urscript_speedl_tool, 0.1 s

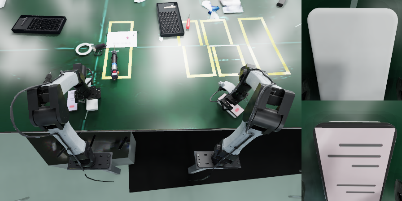R 412 811 399, -1 100 -3, 79 3 61, 98. L -358 827 442, 0 100 6, 98 -1 18, 92. Camera 848, -2 89 46, 100 2 0

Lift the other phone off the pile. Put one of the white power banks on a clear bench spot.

speedl(in_tool([0.000, 0.001, 0.006, 0.00, 0.00, 0.00]), a=5) # right
rq_move(0) # right
speedl(in_tool([0.001, 0.000, 0.013, 0.00, 0.00, 0.00]), a=5) # left
rq_move(16) # left
